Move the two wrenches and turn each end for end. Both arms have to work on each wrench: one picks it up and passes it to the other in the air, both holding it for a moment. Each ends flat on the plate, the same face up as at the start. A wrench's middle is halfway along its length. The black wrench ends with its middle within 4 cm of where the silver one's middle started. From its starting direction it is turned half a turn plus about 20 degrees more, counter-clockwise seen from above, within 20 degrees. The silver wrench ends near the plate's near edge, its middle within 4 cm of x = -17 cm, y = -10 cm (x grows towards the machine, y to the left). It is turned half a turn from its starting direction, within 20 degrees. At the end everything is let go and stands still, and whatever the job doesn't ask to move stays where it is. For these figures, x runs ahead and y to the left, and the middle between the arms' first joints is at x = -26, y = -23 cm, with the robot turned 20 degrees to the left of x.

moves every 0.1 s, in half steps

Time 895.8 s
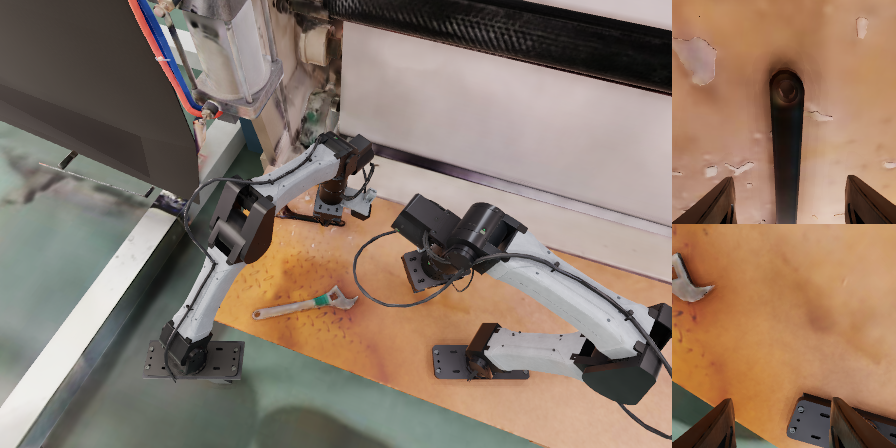C562 R539680317491598516595503531047 L493722372488599500484498401054

L509542492
L512550500
L512542508503498495500
L511536512505498495500
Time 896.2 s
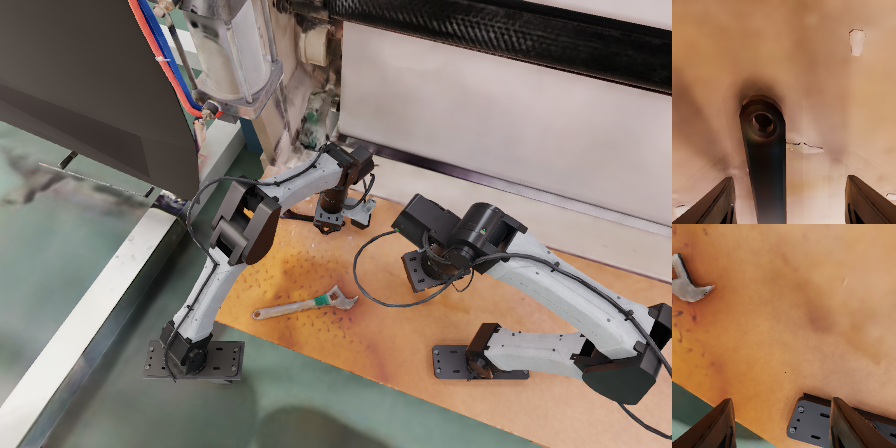C562 R539680317491598516595503531047 L493729370487599499483496401054

L510522510505498495500
L508514509503498495500
L507510507
L507510507
L508510509
L508510509
L508508509
L508510509
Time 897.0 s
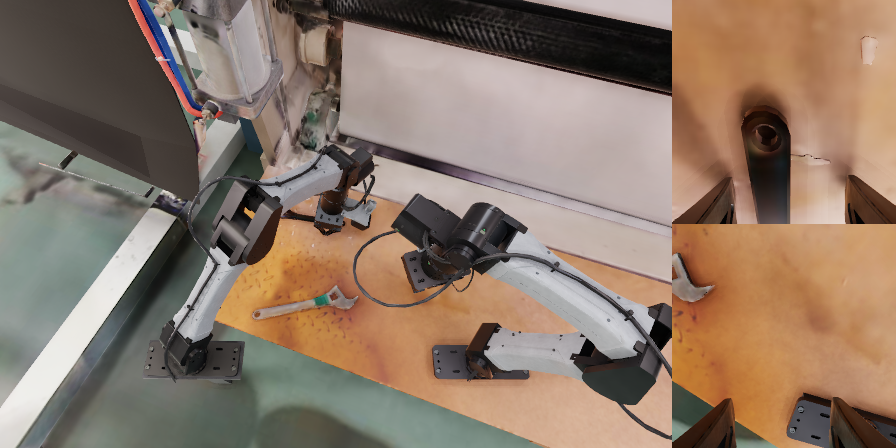C562 R539680317491598516595503531047 L494730370488599499483497401054

L508508509503498495479
L508506509503498495479
L505506505501498496460
L502506502500498498465
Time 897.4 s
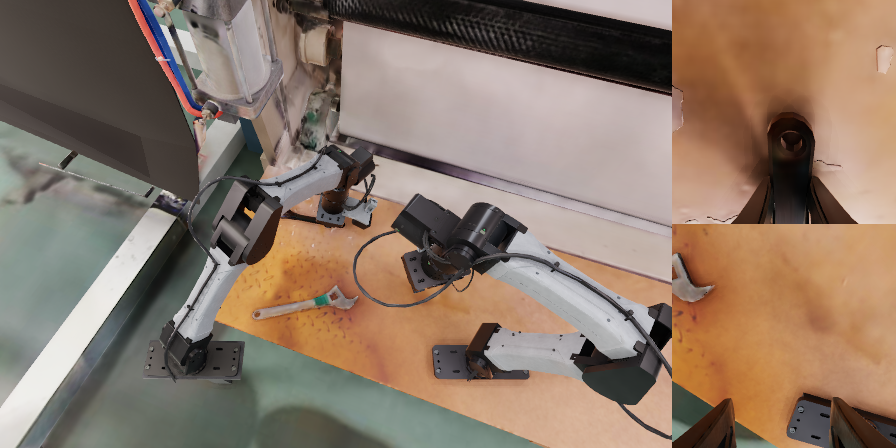C562 R539680317491598516595503531047 L494730371489599501483499401018

L502506498498498498482
L502506498498498498483
L500504498498498498483
L502504500500498498483
L502504498
L502504498
L502504498
L502504498
L502506498
L500504498
L500504498
L502506498
L502486498
L502466498
L502428489498484498490
L505392483498472498490
L502390481502446502490
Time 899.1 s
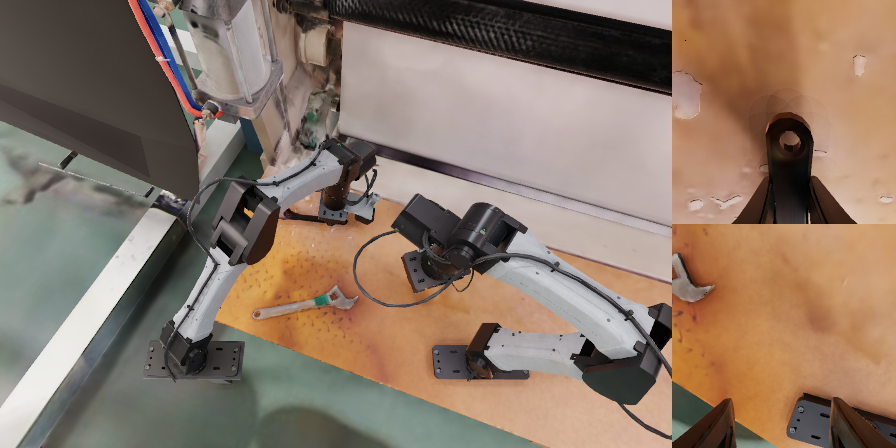C562 R539680317491598516595503531047 L497724371492600499490498400017

L495410476501424506490
L486436470498408509490
L484448473498400509490
L485458477500396508490
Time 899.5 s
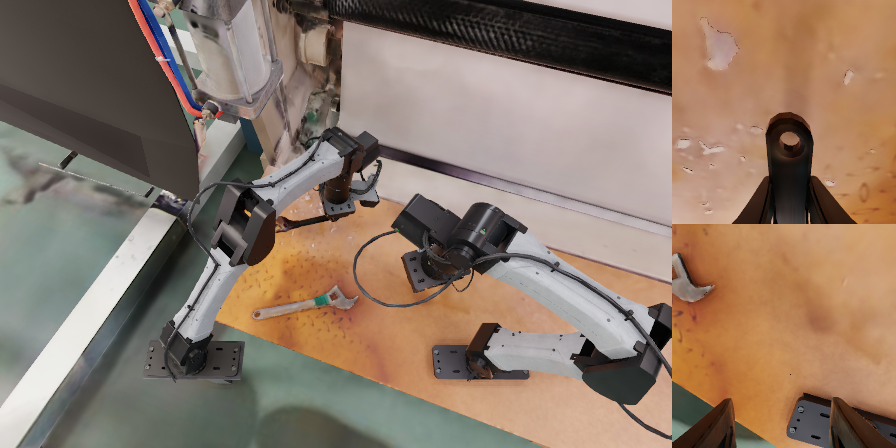C562 R539680317491598516595503531047 L497716369492600495531498405017

L487466478499394506490
L490466480499394506490
L493466483501394506490
L491464484501392506490
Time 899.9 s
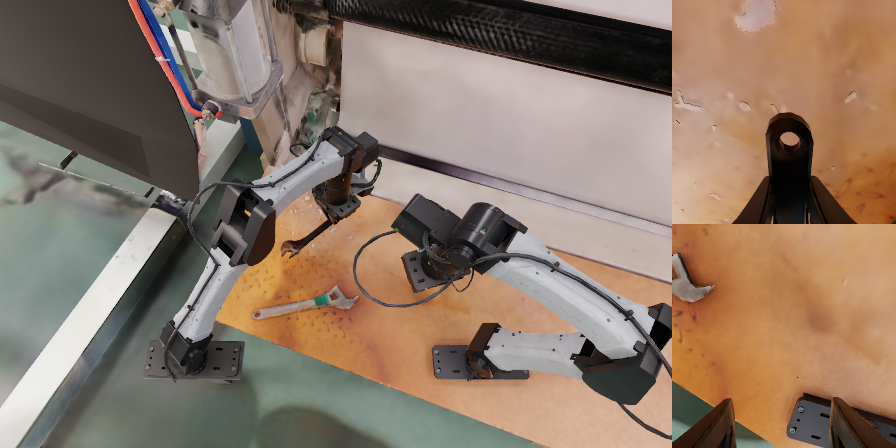C562 R539680317491598516595503531047 L497716366493599491572499431017

L493464483501392504490
R482508512511496504500 L491464484501392504490
R466516523522492508500 L492462481500392502490
R436532548542486516500 L495454487504392501490
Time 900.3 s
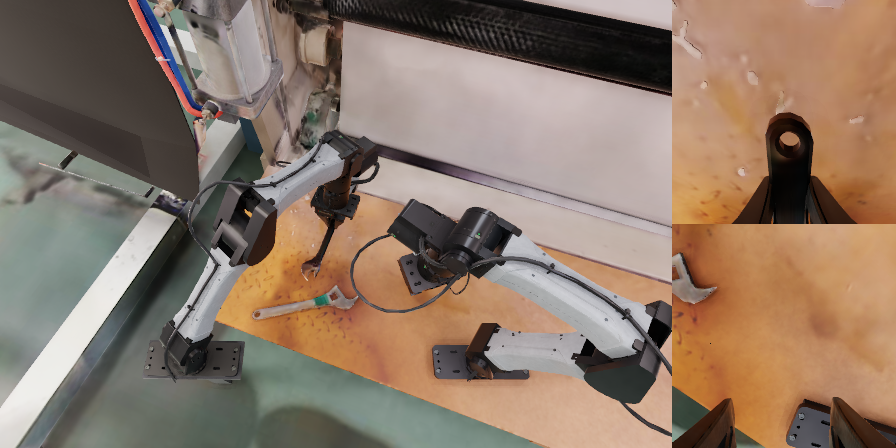C562 R537683317491598519594502535047 L497719363493599486596503474017

R410536571560482523500 L498446490508392498490
R390542594569482529500 L501440494509390496490
R373540609574482534500 L501438494509390494490
R369542620566484534500 L504440497509406494490
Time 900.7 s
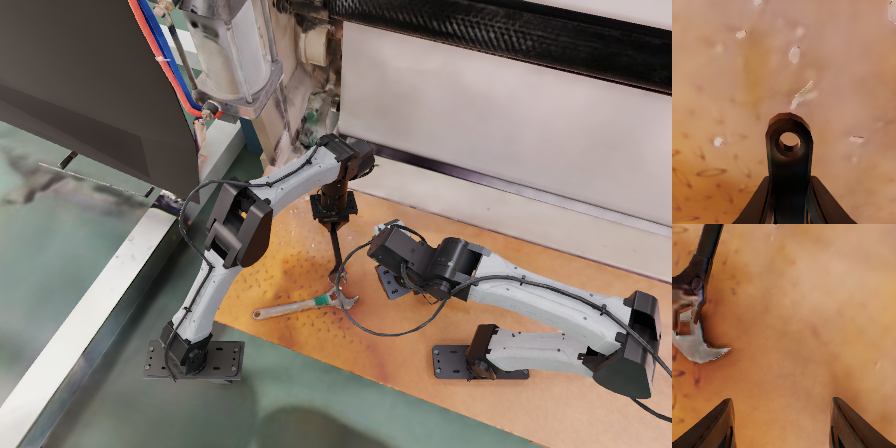C562 R525696326481589541589499545047 L496718361496599486597507523017

R368542625559486531500 L504444501509422494490
R389528608544492526500 L503446504509448492490
R414512591533496524500 L500448502507468493490
R442486565525500522500 L500446502507482493490
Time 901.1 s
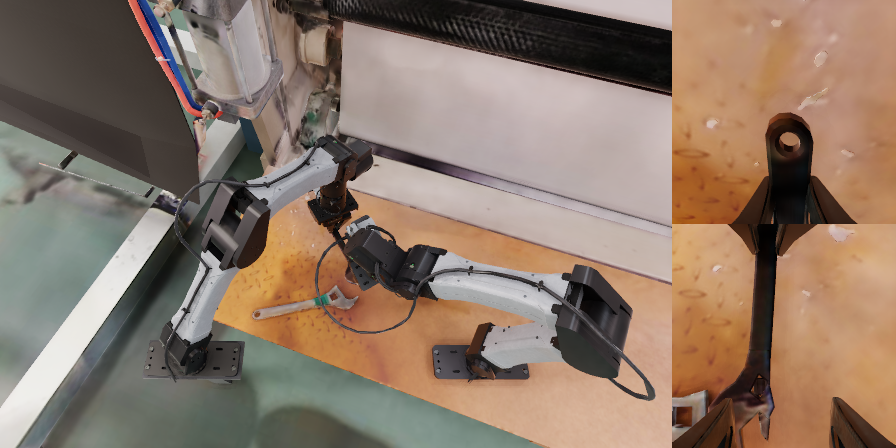C562 R512706338473581552586497550047 L496719361498599487589508546017

R464478542518500517500 L500444502506490491490
R479480527513500512500 L500444502506492491490
R488486521509500506500 L500444502506494491490
R491488518507502505500 L500450502507496493490
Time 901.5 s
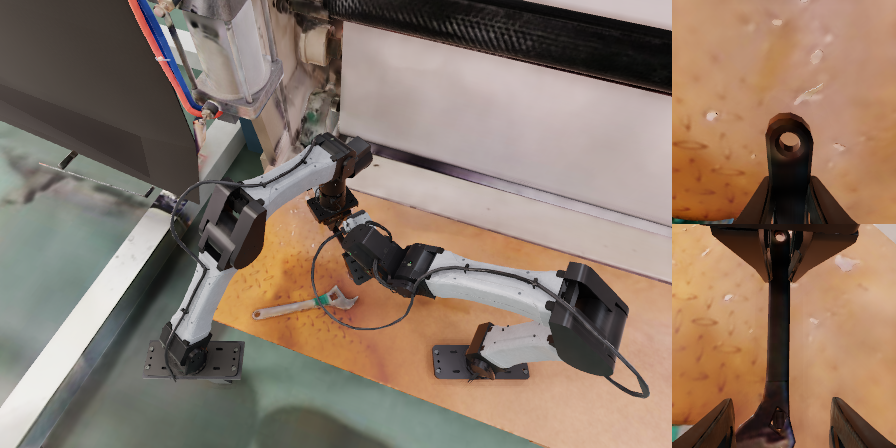C562 R509704340469577555586499551047 L497715362501599489587505549017

R493490516507502505500 L500464500503498495490
R495492513507502505500 L498482498
R496494509 L500496498
R499500506
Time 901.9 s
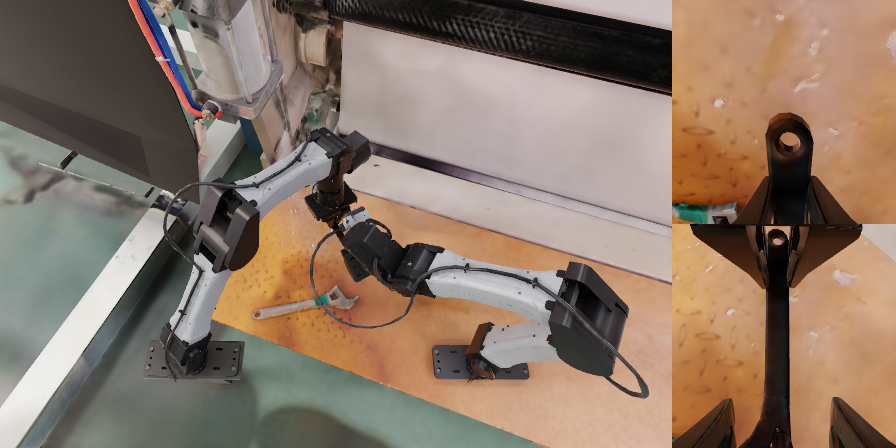C562 R508703342467575558586499550047 L496711361502599489587503549017

hold
R502506500 L502502502
R502504498 L500504502
L500506500
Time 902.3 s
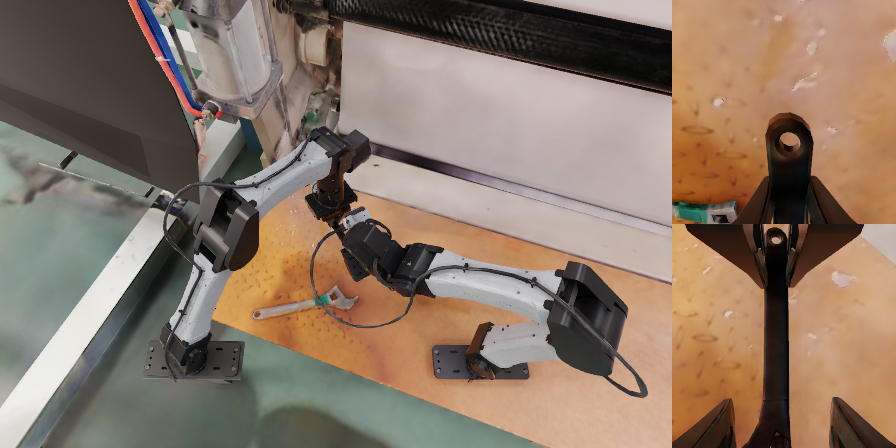C562 R508703343468575558587499550047 L497711362503599490587503549017

L500506500
L500506500
L500506500
L500504500
L500504500
L500504500
L500504500
L500504500
L500504500
L500504500
L500504500
L500504500
R493516507 L500504500
R485528517498502500500 L500504500
R475542528 L500504500
R470542535
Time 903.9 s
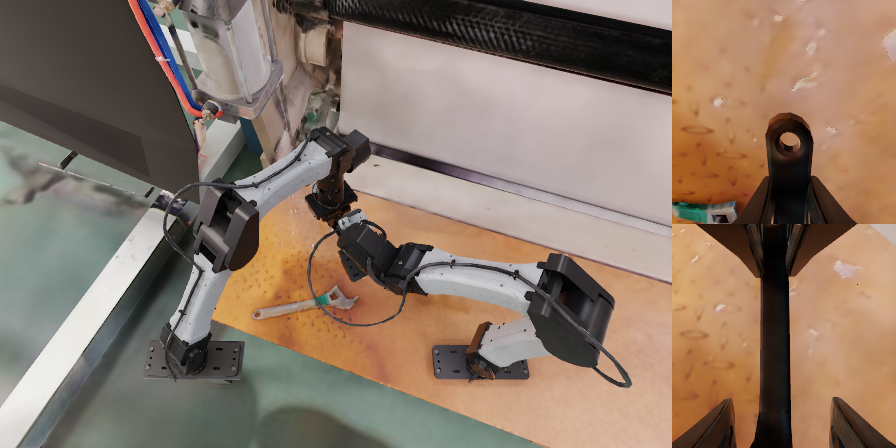C562 R508709344471577557587497549047 L497711362503599490587503549017

R470528533502500508500 L500504500
R471512528504498509500
R477500519504496509500
R482494512504496507500
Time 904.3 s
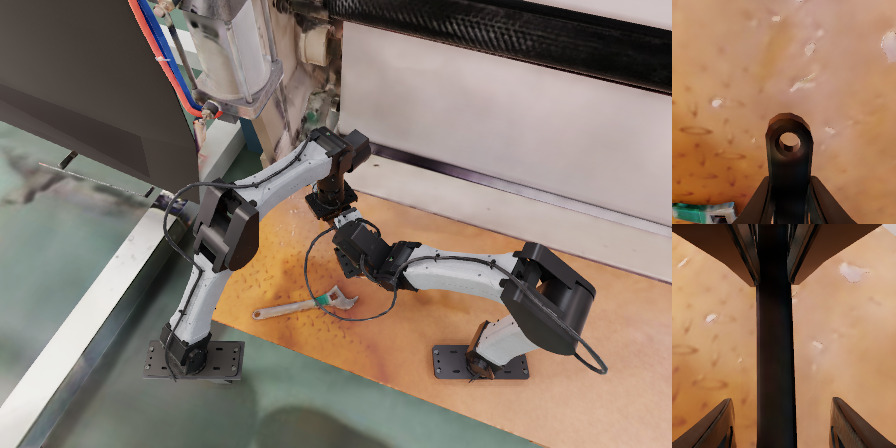C562 R505713348471576558588497548047 L497711362503599490587502549017

R485492507502496508500
R487494505501498506500
R489496504
R491496504
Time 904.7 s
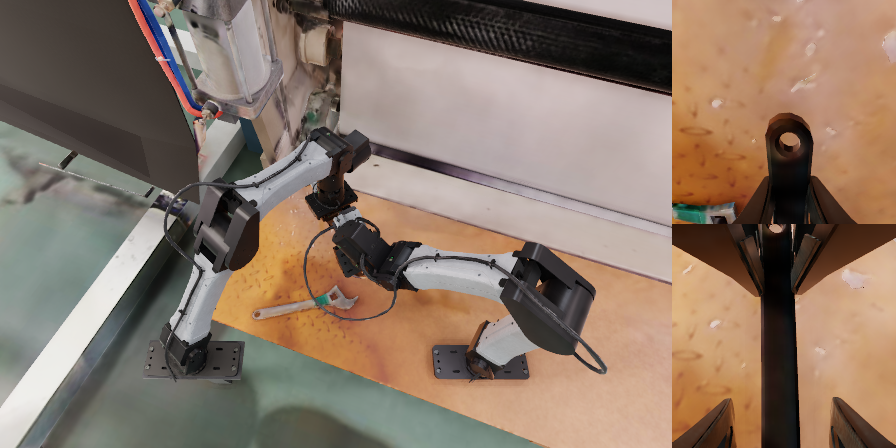C562 R505713348469576558587498549047 L497711362503599490587503549017

R490498502
R492498502
R496498501
hold
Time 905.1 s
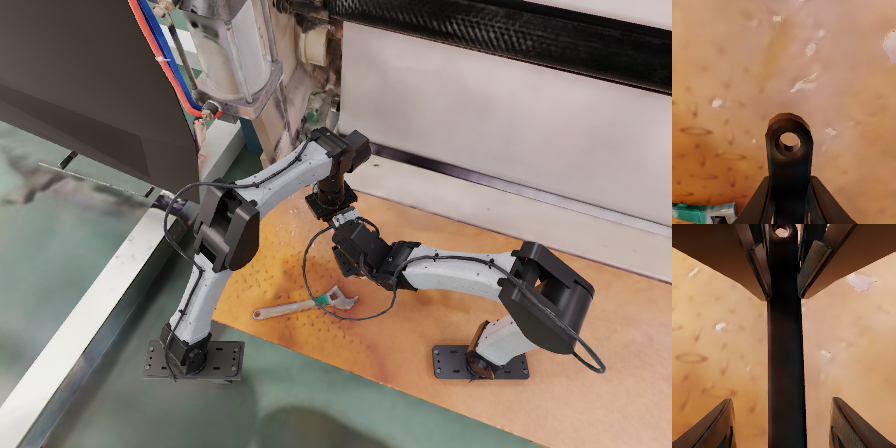C562 R504713348468575558587499549047 L497711362503599490587503549017

hold
hold
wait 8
R498498502500500500460
R498498502500500500460
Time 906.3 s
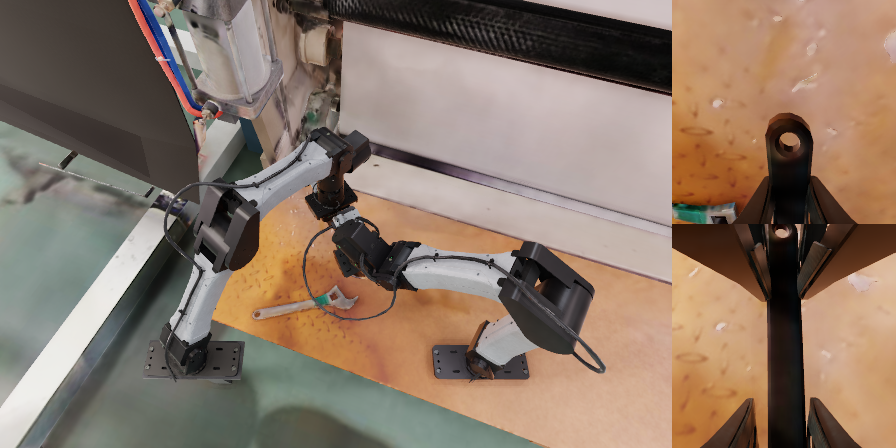C562 R504713348468575558587500549024 L497711362503599490587503550017

R498498502500500500474
R498498500500498500480
R498500498500498498481
R498500498500498498481
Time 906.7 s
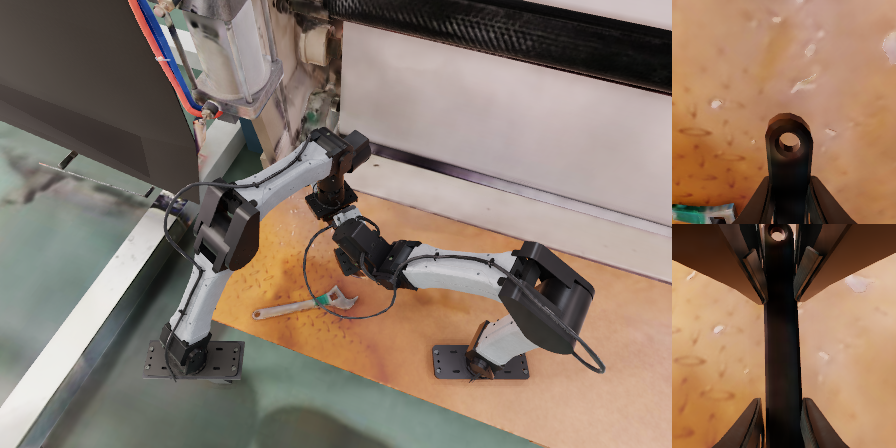C562 R504712349468575558588500548020 L497711362503599490587503550017

R498500498500498498481
hold
hold
hold
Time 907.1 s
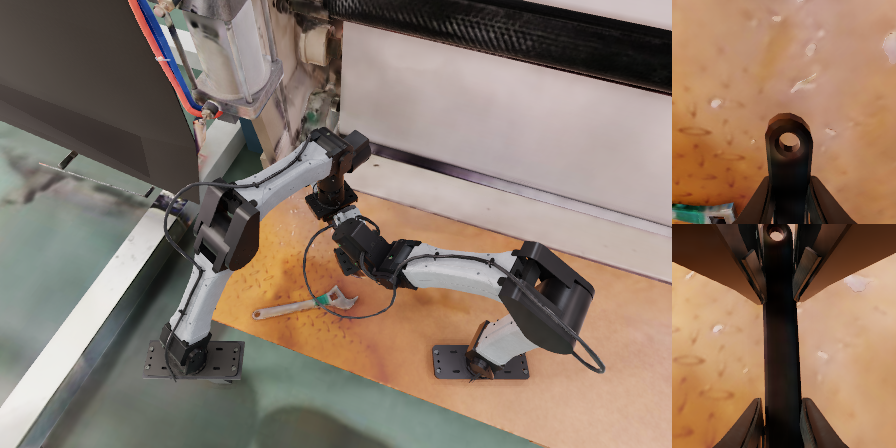C562 R504712349469575558588500548019 L497711362503599490587503550017

hold
L500500500500502500530
L500500500500502500530
R498498500500498502483 L500500502502502500523
